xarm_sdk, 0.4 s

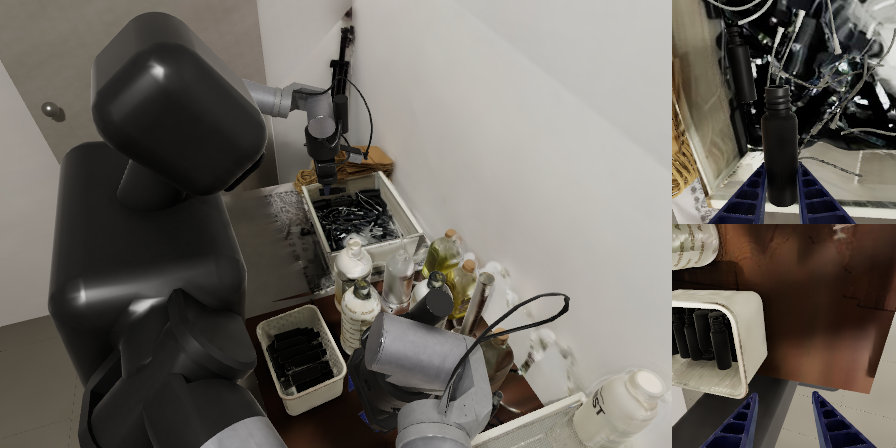R 216 -191 198, -6 30 -95, 0 -95 -30, 39. L 414 440 113, 13 8 -99, -22 -97 -11, 23. Camera 65 -454 906, 28 66 -70, 92 -39 0
right.set_servo_cartesian([215.9, -191.3, 198.4, -162.2, 3.0, 1.2])
right.set_gripper_position(324)
left.set_servo_cartesian([414.1, 440.3, 113.1, -173.8, -6.0, -13.5])
left.set_gripper_position(186)

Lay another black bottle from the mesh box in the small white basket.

right.set_servo_cartesian([215.9, -191.3, 198.4, -162.3, 3.1, 1.3])
right.set_gripper_position(328)
left.set_servo_cartesian([409.5, 431.9, 123.7, -173.9, -6.2, -13.6])
left.set_gripper_position(83)
